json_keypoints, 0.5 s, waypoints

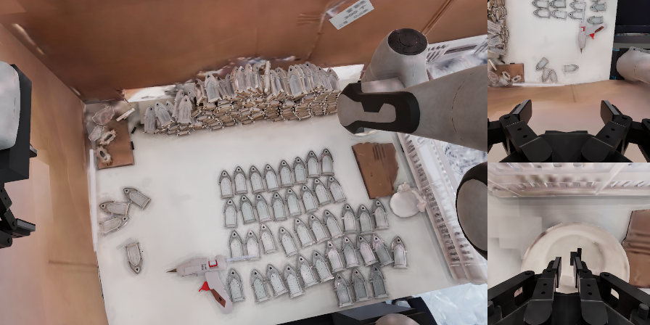R 576 -357 42, 3 -8 -100, -100 -1 -3, 17. L 358 274 511, -4 2 -100, -100 0 4, 85. Camera 215 44 901, 31 -6 -95, -19 -98 0
{"right": {"points": [572.1, -346.8, 161.6, 594.3, -356.4, 42.6, 557.5, -356.7, 41.5]}, "left": {"points": [362.6, 271.6, 631.0, 305.4, 273.7, 513.2, 410.3, 274.0, 509.0]}}

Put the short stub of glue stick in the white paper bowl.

{"right": {"points": [551.8, -333.8, 216.9, 573.5, -343.6, 97.9, 536.6, -343.7, 96.9]}, "left": {"points": [362.4, 271.8, 630.9, 305.3, 273.9, 513.1, 410.2, 274.1, 509.0]}}
